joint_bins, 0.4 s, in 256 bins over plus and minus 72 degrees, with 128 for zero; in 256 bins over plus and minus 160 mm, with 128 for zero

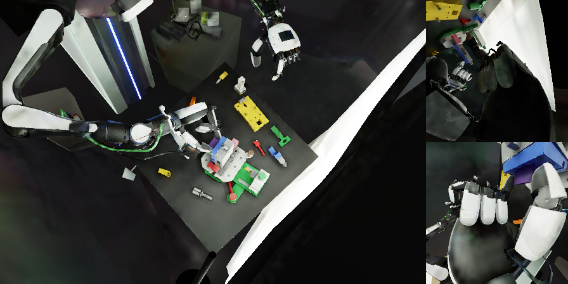R joints -21 -60 57 -83 28 -63, 471 -53 153, 48 7 -87, 12 -99 -2, 30, tips 37 102 70, 39 46 75, 22 74 5, 36 74 -9, 47 74 -25. L joints 71 -34 53 -15 -63 30, 419 240 146, 8 -88 -46, 98 -2 21, 59, tips 43 -115 77, 41 -29 81, 28 -73 16, 41 -70 3, 56 -67 -11. Camera 691 -271 1244, -19 19 -96, 70 71 0

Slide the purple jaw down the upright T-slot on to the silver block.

131 126 131 118 133 141 0 128 128 128 128 128 128 128 128 128 128 128 128 128 128 128 128 128 128 128 128 128 167 128 128 128 128 128 128 128 128 128 128 128 128 128 128 128
